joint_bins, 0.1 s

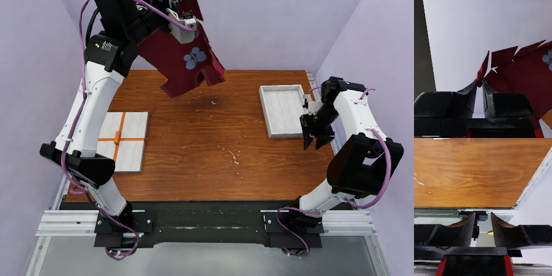R joints -13 96 81 -77 0 -15, 249 -371 148, -2 1 -100, 2 -100 -1, 40. L joints -23 102 128 -26 13 89, 478 116 542, 82 -57 1, -1 -3 -100, 12. Camera -118 20 844, 49 -1 -87, 0 -100 2

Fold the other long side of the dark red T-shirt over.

128 128 128 128 128 128 119 128 128 128 128 128 128 0
